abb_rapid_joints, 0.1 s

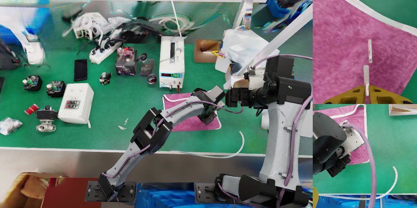R joints -13 78 98 -84 -6 -11, 277 -275 308, 46 0 -89, -1 -100 -1, 94. L joints -51 137 117 -50 1 3, 337 -198 52, 20 -28 -94, -81 -58 0, 3. Camera -86 35 887, 51 1 -86, 1 -100 0
T_ROB_R: MoveAbsJ [-12.9,77.9,98.1,-83.7,-6.4,-11.2], vmax, fine, tool0;
T_ROB_R: g_MoveTo 94.2;
T_ROB_L: MoveAbsJ [-51.3,136.7,116.8,-49.8,1.3,2.9], vmax, fine, tool0;
T_ROB_L: g_MoveTo 2.8;

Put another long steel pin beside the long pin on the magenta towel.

T_ROB_R: g_MoveTo 94.4;
T_ROB_L: MoveAbsJ [-52.4,141.5,121.7,-50.9,0.3,0.9], vmax, fine, tool0;
T_ROB_L: g_MoveTo 0.0;
